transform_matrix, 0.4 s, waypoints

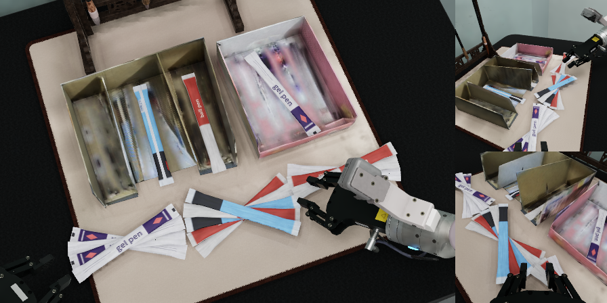R 394 -140 62, 60 60 -53, 74 -66 9, 28. L 365 228 147, 40 -79 -47, -89 -46 1, 28. Camera 179 49 1000, 31 -9 -95, -28 -96 0
right matrix: 0.301 0.742 0.599 0.394 0.449 -0.665 0.597 -0.140 0.841 0.089 -0.534 0.062; gripper: 0.028
left matrix: 0.222 -0.888 0.402 0.365 -0.412 -0.459 -0.787 0.228 0.884 0.009 -0.468 0.147; gripper: 0.028

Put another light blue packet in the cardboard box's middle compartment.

right matrix: 0.182 0.828 0.531 0.342 0.481 -0.546 0.686 -0.126 0.857 0.130 -0.498 0.059
left matrix: 0.221 -0.889 0.401 0.365 -0.413 -0.458 -0.787 0.228 0.884 0.009 -0.468 0.147
